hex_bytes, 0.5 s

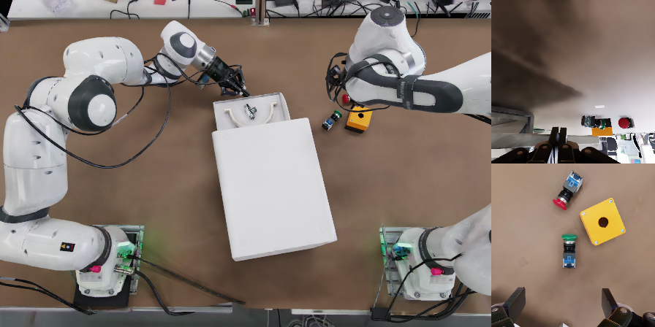R 301 854 508, 0 100 0, 71 0 -71, 84. L -15 966 600, 74 53 -41, 48 2 88, 1. Camera 1056, -2 95 32, 100 2 0

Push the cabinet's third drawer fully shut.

8008008008008008000006AA556A19AF48139D3FF8
